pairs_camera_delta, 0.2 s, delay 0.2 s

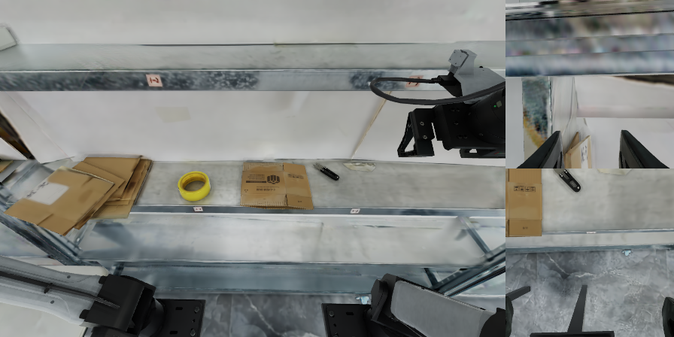R 297 -30 356, 3 30 95, 100 2 -4, 98. L -726 148 556, -40 -59 70, 0 -77 -64, 38. Camera 547, -1 -71 -70

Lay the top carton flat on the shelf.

R: position x=+0 y=+0 z=+0 | L: position x=+1 y=+14 z=+17 rotation rx=+1.8 ry=+3.0 rz=-1.9 grip=-1
